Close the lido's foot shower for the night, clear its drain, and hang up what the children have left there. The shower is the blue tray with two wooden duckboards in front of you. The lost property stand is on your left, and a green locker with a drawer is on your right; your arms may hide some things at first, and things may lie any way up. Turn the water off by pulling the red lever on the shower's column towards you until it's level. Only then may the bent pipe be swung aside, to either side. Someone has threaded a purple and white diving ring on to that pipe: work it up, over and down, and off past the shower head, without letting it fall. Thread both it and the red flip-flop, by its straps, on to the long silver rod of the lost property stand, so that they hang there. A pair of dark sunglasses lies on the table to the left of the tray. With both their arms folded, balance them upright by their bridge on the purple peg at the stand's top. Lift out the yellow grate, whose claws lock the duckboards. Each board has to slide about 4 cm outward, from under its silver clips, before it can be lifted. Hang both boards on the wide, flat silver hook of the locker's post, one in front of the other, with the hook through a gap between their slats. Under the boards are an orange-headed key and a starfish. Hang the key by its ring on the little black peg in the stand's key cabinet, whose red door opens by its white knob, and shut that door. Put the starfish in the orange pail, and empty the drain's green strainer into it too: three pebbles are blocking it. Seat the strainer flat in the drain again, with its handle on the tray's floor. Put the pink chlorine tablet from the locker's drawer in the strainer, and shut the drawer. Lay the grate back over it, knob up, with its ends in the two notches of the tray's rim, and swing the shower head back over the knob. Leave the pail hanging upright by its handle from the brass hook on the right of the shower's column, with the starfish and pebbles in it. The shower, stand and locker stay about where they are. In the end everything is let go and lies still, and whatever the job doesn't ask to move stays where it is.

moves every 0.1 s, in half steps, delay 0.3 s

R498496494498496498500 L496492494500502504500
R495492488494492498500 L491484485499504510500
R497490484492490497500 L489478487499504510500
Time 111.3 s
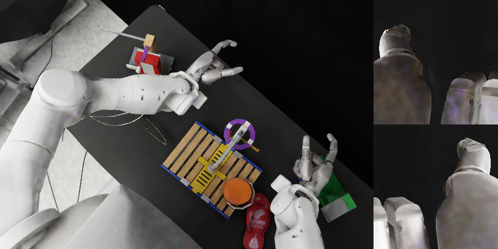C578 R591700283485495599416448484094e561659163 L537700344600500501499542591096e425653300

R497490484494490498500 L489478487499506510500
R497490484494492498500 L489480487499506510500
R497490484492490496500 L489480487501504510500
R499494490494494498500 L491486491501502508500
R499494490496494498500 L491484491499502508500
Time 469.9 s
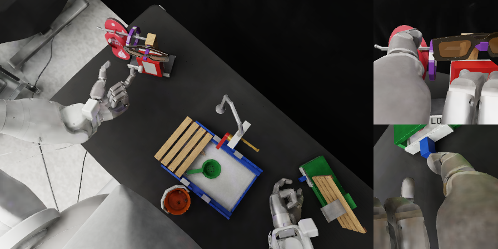C578 R590740249571528564568494427029e533684143 L448701338534456583577564502069e370635286

R506504500504504506500
R504504500504504506500
R504506500504504506500
R504506500503504508500
R504504500503504508500
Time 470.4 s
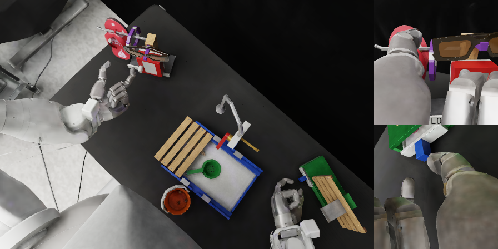C578 R592742249572530563566501425029e533685145 L448701338534456583577564502069e370635286

R506504500504504506500
R504504500
hold
hold
hold
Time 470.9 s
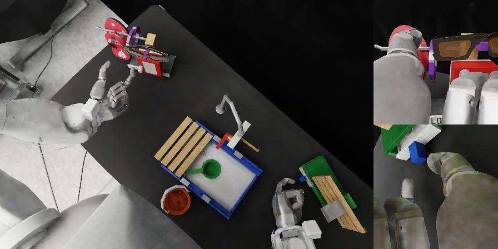C578 R593743249572533561563507423029e533685147 L448701338534456583577564502069e370635286

R504502504
R507504508
R507504510
R505504510
R505504508
R505504508
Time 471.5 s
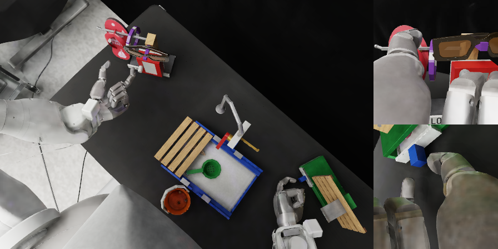C578 R595744250572533561563507423029e533685149 L448701338534456583577564502069e370635286

R505504508
R506504506
R504502504
R504502506
R502502504
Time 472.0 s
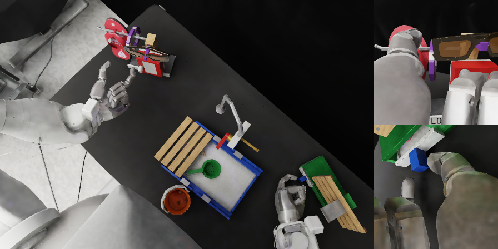C578 R596745252572533561563507423029e534685152 L448701338534456583577564502069e370635286

R502502504
R504504504
R506502504e512492503
R506502504e512492503
R510500503
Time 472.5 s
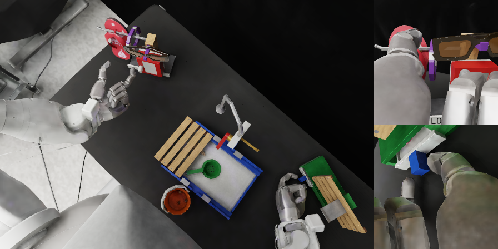C578 R597746254572533561563507423029e535685154 L448701338534456583577564502069e370635286

R506502504
R504502506
R502502504
R502500500500502500469
R500500500500502500469
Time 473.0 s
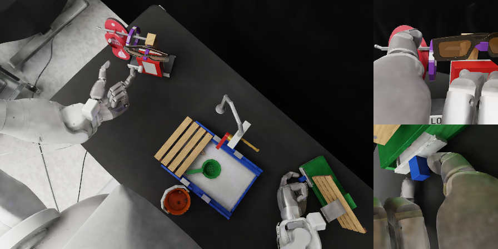C578 R599746255572533561563507422029e537684155 L448701338534456583577564502069e370635286

R500502500498500500489
R500500500498500500489
R500500500500500500489
hold
hold
